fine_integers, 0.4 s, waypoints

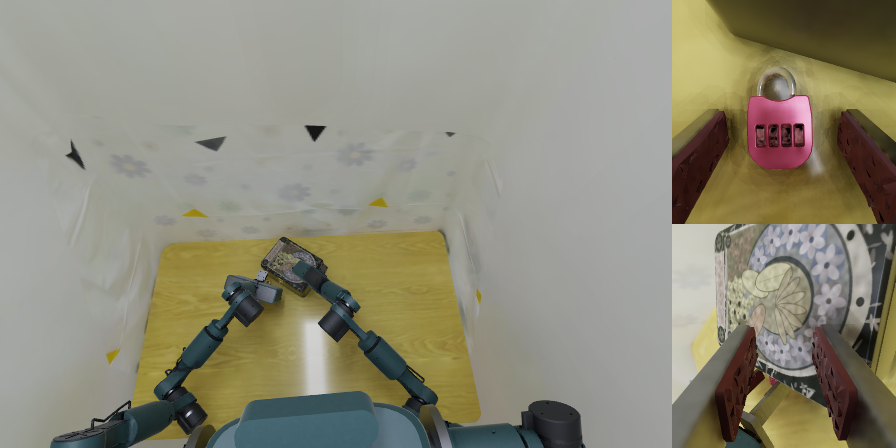R 480 38 107, 57 44 -69, -38 -60 -70, 24. L 475 170 25, 35 -14 -93, -37 -93 0, 49. Camera 63 -34 1166, 48 -3 -88, -8 -100 -1
47959,3836,10660,-22730,7843,-5645,2435,47506,16961,2467,29641,-5674,5750,4915

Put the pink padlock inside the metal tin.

48127,3430,10464,-22676,7923,-5671,2415,47705,16945,1867,29639,-5682,5758,4029
